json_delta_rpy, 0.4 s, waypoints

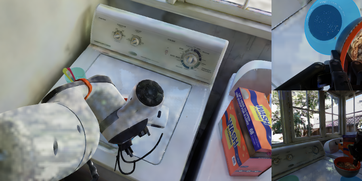R 491 60 139, 19 26 -95, 48 82 32, 6. Camera 112 -155 908, 54 28 -79, 46 -89 0

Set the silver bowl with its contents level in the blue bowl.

{"arm": {"position": {"x": -38.7, "y": -8.1, "z": -1.8}, "rotation": {"roll": -0.4, "pitch": -2.2, "yaw": 0.6}, "grip": 0.00}}
